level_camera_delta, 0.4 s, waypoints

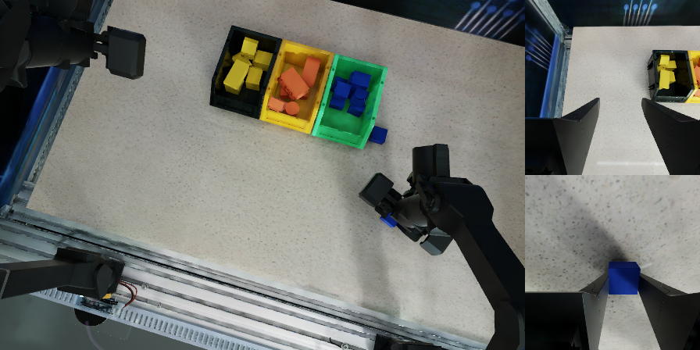R 280 728 55, 0 100 -1, 76 0 -65, 28. L -250 488 318, 15 83 54, 96 0 -27, 50. Camera 750, 0 98 20, 100 0 0

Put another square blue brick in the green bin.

R488457530502496499490 L500500500500500500501
